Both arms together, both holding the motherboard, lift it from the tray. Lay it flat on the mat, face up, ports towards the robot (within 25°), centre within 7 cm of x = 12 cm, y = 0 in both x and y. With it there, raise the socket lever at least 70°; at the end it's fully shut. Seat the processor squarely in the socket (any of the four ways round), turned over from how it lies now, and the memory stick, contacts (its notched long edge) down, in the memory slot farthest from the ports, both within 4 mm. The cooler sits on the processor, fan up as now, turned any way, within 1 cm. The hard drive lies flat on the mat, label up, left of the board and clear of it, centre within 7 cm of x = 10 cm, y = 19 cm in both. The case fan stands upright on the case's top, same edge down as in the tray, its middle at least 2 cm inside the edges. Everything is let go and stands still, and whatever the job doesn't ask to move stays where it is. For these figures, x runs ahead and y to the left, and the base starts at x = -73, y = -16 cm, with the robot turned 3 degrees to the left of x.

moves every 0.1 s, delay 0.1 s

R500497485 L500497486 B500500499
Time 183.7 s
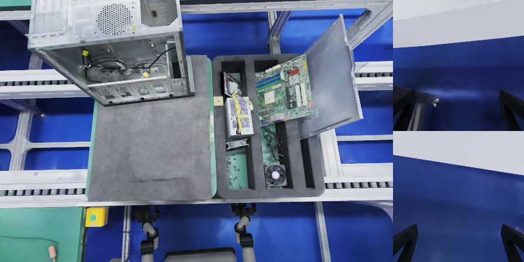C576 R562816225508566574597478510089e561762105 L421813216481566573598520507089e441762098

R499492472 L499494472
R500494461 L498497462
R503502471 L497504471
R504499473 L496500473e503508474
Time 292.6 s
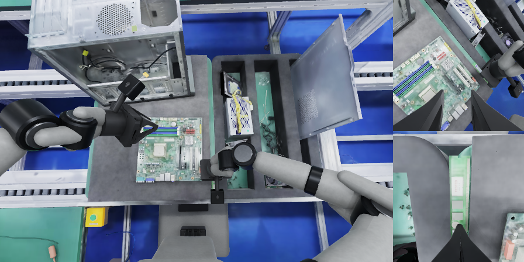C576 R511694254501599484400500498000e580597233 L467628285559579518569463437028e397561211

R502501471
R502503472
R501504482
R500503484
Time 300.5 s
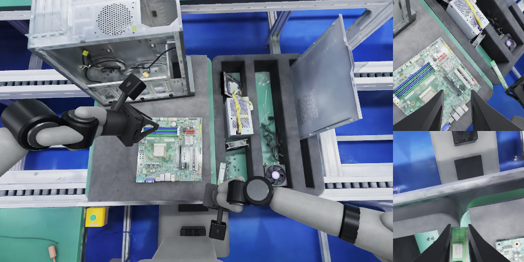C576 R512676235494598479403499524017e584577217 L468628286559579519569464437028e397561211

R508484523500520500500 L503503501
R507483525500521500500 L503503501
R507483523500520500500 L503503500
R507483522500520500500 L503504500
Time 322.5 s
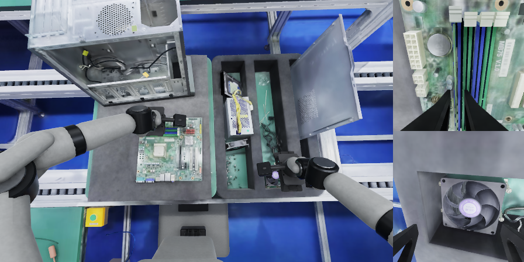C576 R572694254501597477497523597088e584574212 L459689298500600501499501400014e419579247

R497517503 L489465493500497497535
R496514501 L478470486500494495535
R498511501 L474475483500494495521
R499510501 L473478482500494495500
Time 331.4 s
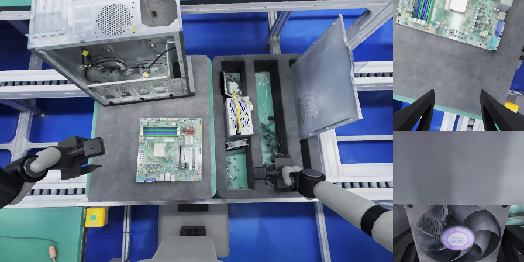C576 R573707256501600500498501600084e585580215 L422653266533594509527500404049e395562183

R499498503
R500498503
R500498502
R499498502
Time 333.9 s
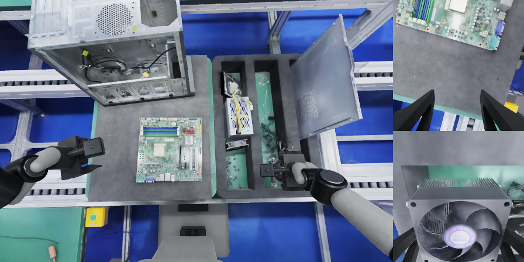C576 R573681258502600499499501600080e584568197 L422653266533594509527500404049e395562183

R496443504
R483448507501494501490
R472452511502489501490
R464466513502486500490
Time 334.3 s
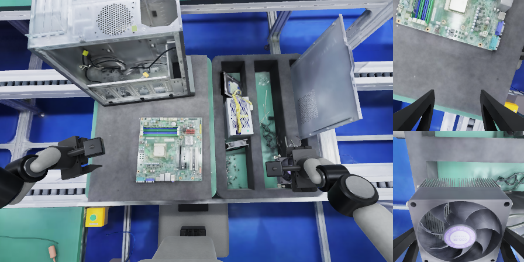C576 R566661259501600498491502600080e582564185 L422653266533594509527500404049e395562183

R465480510502487500490
R466489507500487500490
R478491506500491500490
R477491508501491500490
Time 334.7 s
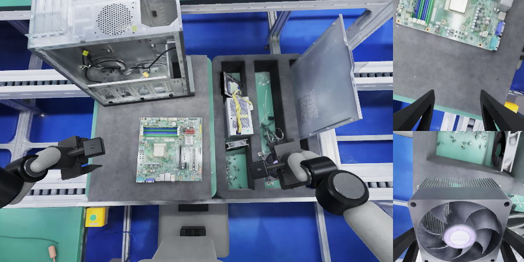C576 R554655262501600499476501597080e581563187 L422653266533594509527500404049e395562184

R470492507501489500490
R461490508501486500490e501499520
R474492506500490501490e502500514
R479497504499492500490
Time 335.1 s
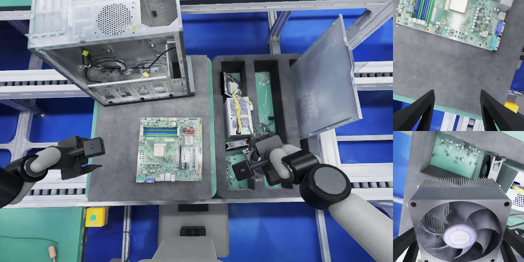C576 R541651265500600502461498592080e581561193 L422653266533594509527500404049e395562184

R473498503498490500490
R464494507500486500490
R477494506501491500490
R475498503499491500490
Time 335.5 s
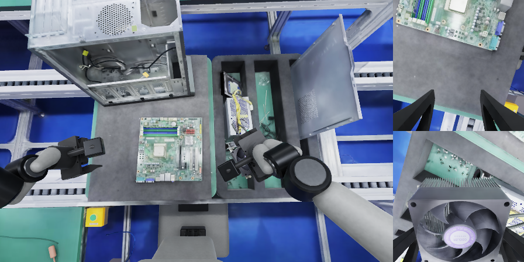C576 R532650267501600501450500586080e580561200 L422653266533594509527500404049e395562184

R470498505499488500490
R465496507500486501490
R465499506500486501490
R463501506500485500490
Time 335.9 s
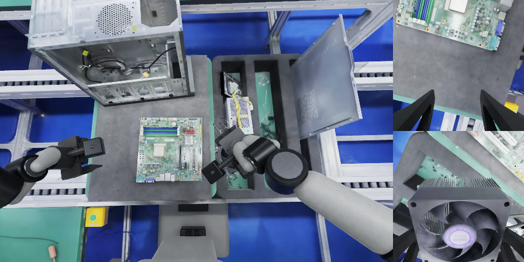C576 R519649268500600501437500577080e577560210 L422653266533594509527500404049e395562184

R467501505500486500490e486497529
R469503506500486500490e485499528
R467503508501485500490
R469503507501486501490
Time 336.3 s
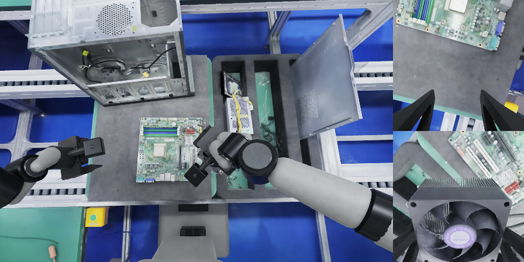C576 R506650270501600500423501563080e572560221 L422653266533594509527500404049e395562184

R469503507500486501490
R467504508500486500490
R470503508501487500490
R469504504500486500490
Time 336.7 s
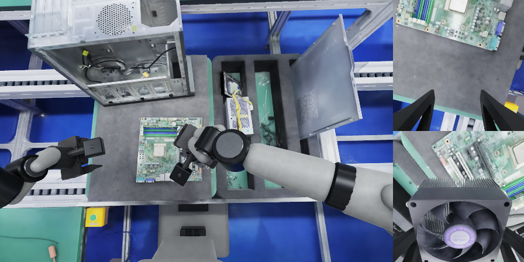C576 R493652272500600501412500548080e566562232 L422653266533594509527500404049e395562184

R467504507500485500490
R469503507501487501490
R469504503500486501490
R467505506500485500490
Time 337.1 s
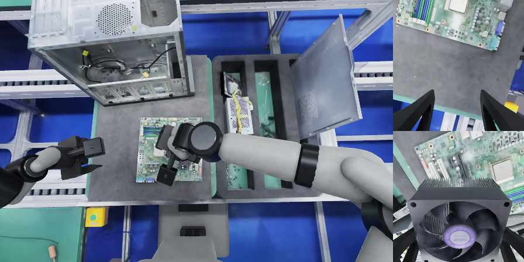C576 R482653274500600501405500531080e559566241 L422653266533594509527500404049e395562184

R469502508501488500490
R468504503500487500490
R466505505500484500490
R469503507501487501490e480518518
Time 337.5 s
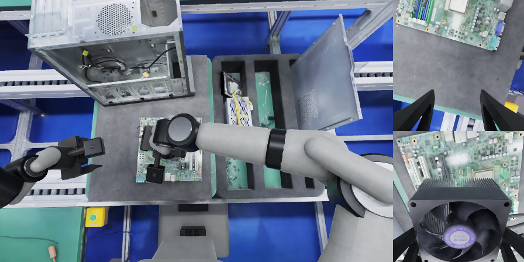C576 R470655277500600502401500512080e551570248 L422653266533594509527500404049e395562184

R476512502500491501490e485520515
R482519501499494500490
R486520502499496500490
R492512499499496500490
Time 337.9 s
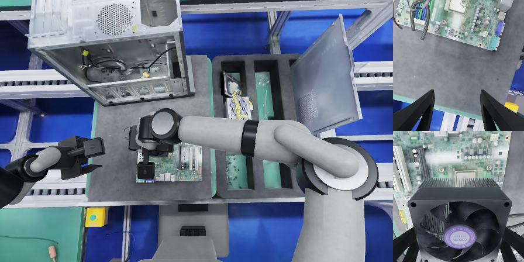C576 R462661278500600502400500503080e545577254 L422653266533594509527500404049e395562184

R495511498
R497512500
R497512500
R498511500
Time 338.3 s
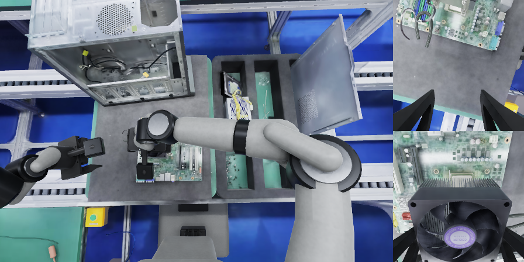C576 R461664278500600501400500501080e542579255 L422653266533594509527500404049e395562184

R497509501
R497508501
R497508501
R498509501
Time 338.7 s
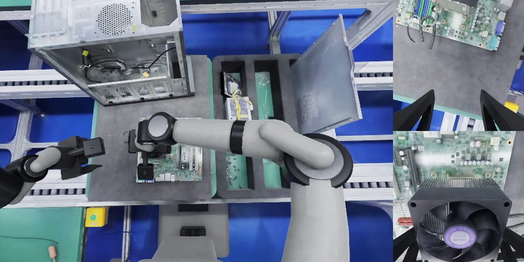C576 R460667278500600501400500501080e541581256 L422653266533594509527500404049e395562184

R499506501
R499503500
R499502500
R498501501
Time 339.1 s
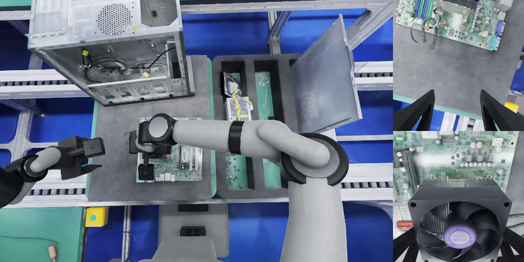C576 R460669277500600501400500501080e541582256 L422653266533594509527500404049e395562184

hold
hold
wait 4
R499504500
R499508500
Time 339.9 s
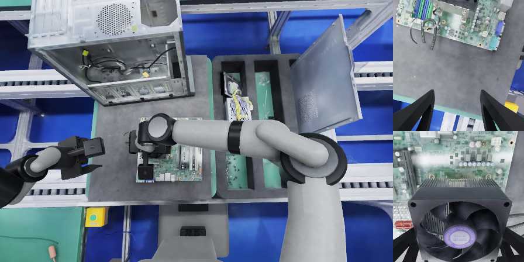C576 R459669278500600501400500501080e541583256 L422653266533594509527500404049e395562184

R500509500
R501506499
R500506499
R500507499
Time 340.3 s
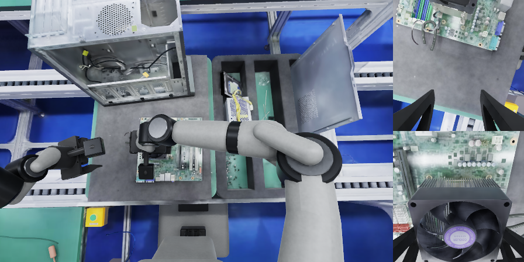C576 R459672278500600501400500501080e540584257 L422653266533594509527500404049e395562184

R500508499
R500507499
R500505499
R500502499
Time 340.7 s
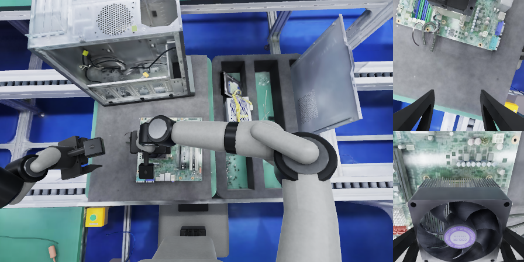C576 R459674278500600501400499501080e539585257 L422653266533594509527500404049e395562184

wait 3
R501503500
R501506500
R500508499
R500508498
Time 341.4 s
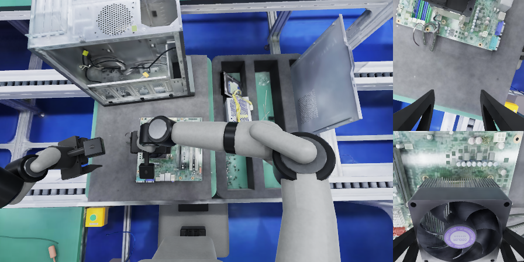C576 R459675278500600502400500501080e539586257 L422653266533594509527500404049e395562184

R500508498
R500508499
R500500500
R500500500
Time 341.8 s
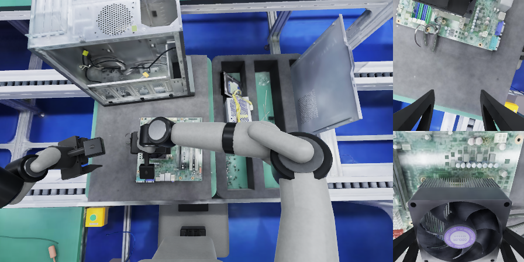C576 R458676278500600502400500501080e539586258 L422653266533594509527500404049e395562184

hold
hold
R501501499500500500514
R501502499500500500511
R501501499500500500510
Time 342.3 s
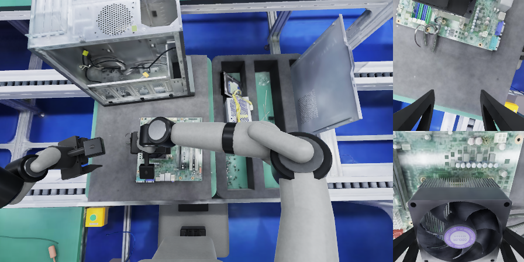C576 R458676278499600502400499501087e539586258 L422653266533594509527500404049e395562184

hold
hold
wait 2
R503479500499502500500
R507457499499503500500
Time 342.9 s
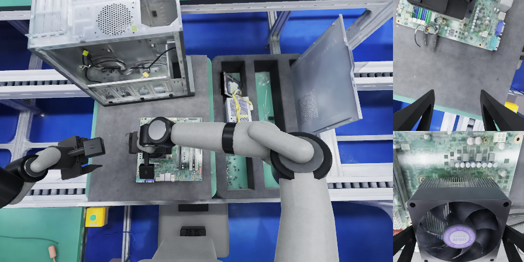C576 R459675278500600500400500502089e541584257 L422653266533594509527500404049e395562184

R519461500499510501460
R531480500498516502460
R527499498497511500463
R526500497497511501484
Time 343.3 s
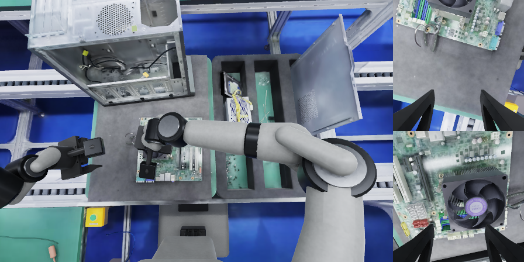C576 R468664278498600499402498518040e549578252 L422653266533594509527500404049e395562184

R528496494497514502500
R539496494496518502500
R540496497496519502500
R538495495496518502500
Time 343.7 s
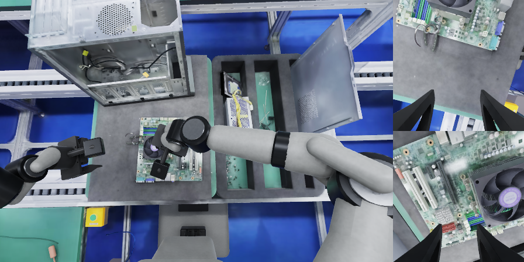C576 R480663276493600494408496540037e560575245 L422653266533594509527500404049e395562184

R537495495496518502500
R523497496498511501500e519498483
R523497497498511501500e518499482
R528496493496514503500
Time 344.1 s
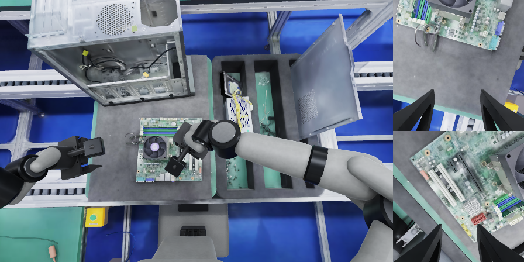C576 R492662274490599492417496556037e569572237 L422653266533594509527500404049e395562184

R522496497497511502500
R524497498497512501500
R527497492496515502500
R538497494496519502500
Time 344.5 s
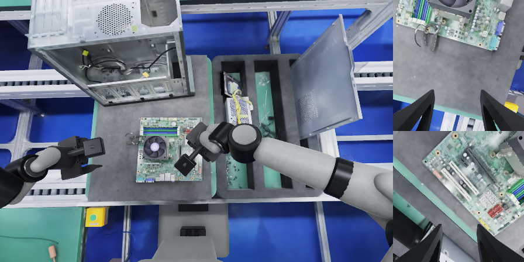C576 R502660273485598490430497572037e575571228 L422653266533594509527500404049e395562184

R538495495496519502500
R536498496497518504500
R535501496498518505500
R534507497500518506500
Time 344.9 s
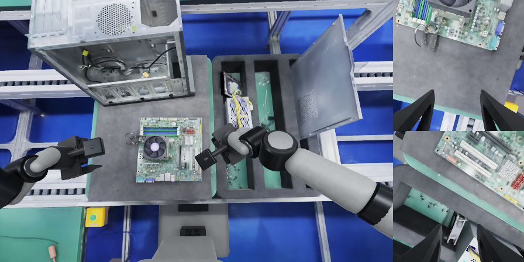C576 R518659272478597491452497588037e581569216 L422653266533594509527500404049e395562183

R531511499501517507500
R529517499502516509500
R527519502504515510500
R530522503505516509500
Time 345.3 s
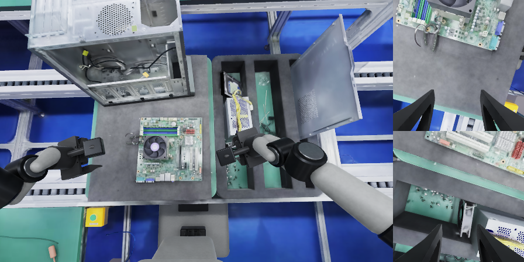C576 R529664273466594503474488596037e585569207 L422653266533594509527500404049e395562183

R528522503505515509500
R527523502505515510500
R528523503505515510500
R518527503504513508500
